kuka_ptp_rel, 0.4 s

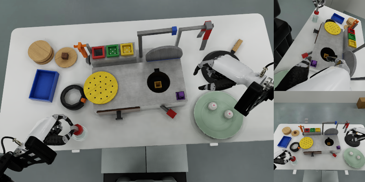R joints 62 -71 10 106 -64 1 16, 370 -174 222, -7 77 -63, 93 27 23, 36, tips 0 121 194, 1 175 211, -15 120 159, -37 126 155, -58 132 150. L joints -45 88 11 -133 61 34 3, 263 226 126, 12 -75 -65, 98 18 -2, 13, tips 6 110 200, 7 159 212, 18 115 159, 40 119 155, 62 123 151. Camera 146 -8 861, 30 2 -95, -5 -100 -4

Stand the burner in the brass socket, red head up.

R: PTP_REL {A1 -10.18, A2 23.40, A3 0.79, A4 -8.43, A5 10.93, A6 -14.38, A7 8.16}
R: GRIP(47.9)
R: SET_thumb({thumb_x 0.0, thumb_y -2.4, thumb_z 0.7})
R: SET_index({index_x 0.5, index_y 2.9, index_z -0.3})
L: PTP_REL {A1 1.42, A2 -10.48, A3 -1.04, A4 8.13, A5 -28.03, A6 -2.41, A7 -23.59}
L: GRIP(0.0)
